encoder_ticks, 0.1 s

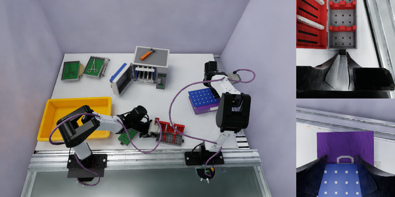R joints -6 100 70 -41 48 67, 354 -440 104, 15 -76 -63, -98 -18 -2, 60. L joints -56 97 36 18 37 30, 127 -48 23, -19 -82 -55, -97 22 0, 14. Camera -168 7 956, 49 -2 -87, -3 -100 1
1983,3182,2842,1583,2590,2812,60,1405,3156,2463,2248,2465,2392,14

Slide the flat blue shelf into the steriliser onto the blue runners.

1987,3190,2808,1610,2580,2805,60,1405,3156,2463,2248,2465,2392,0
